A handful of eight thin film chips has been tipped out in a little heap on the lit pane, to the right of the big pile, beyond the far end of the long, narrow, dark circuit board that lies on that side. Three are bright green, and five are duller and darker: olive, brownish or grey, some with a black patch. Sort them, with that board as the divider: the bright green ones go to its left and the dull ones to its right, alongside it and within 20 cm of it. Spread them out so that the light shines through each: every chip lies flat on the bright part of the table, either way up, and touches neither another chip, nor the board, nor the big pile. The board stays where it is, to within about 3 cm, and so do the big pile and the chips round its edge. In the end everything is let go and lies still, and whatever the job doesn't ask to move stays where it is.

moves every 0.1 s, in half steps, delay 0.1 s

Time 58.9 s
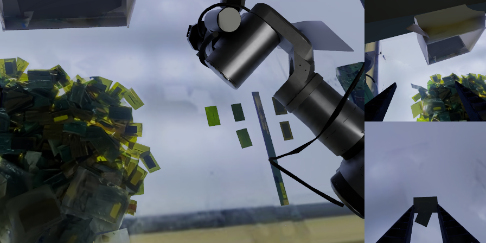C568 R567703358506584554599500488039e608631278 L455655319508555583599503488103e461645206

R536480446504490501500
R533486449502490501500
R535486450502490500500
R538486445502492500500
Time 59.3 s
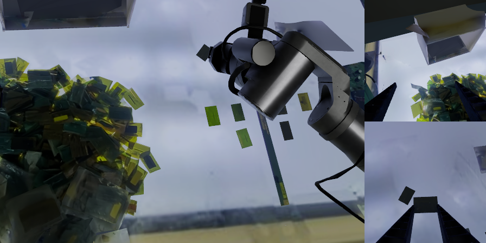C568 R575699347502583556600501495039e624634272 L455655319508555583599503488103e461645206

R537490450502492500500
R537490450502492500500
R541488447502492500500
R537490450502492500500
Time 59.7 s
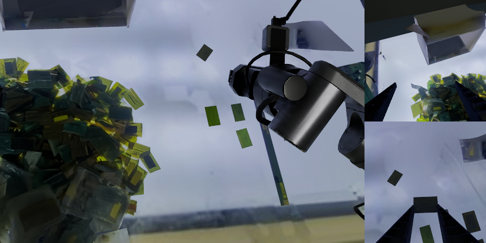C568 R582697338500582557600501500039e635634265 L455655319508555583599503488103e461645206

R539492449502492501500
R540492445502492501500
R539492449502492500500
R536492452504492499500
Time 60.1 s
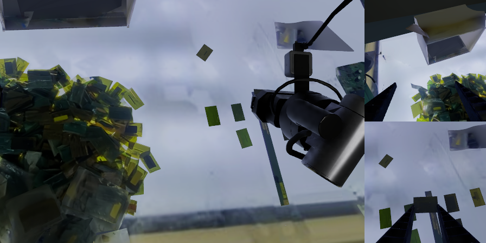C568 R591695326496581558600500507039e649631255 L455655319508555583599503488103e461645206

R535494457504492499500
R529496460500494500500
R524496470502496501500
R512498483e514496474
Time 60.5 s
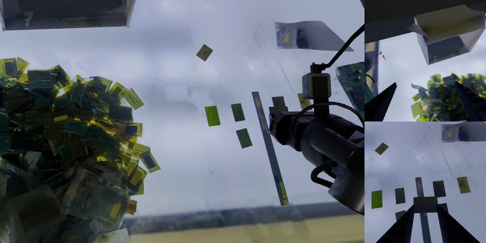C568 R597695319493580559599501510039e656627248 L455655319508555583599503488103e461645206

R511500485500496500500
R511496485
R515498484500496500500
R509498487
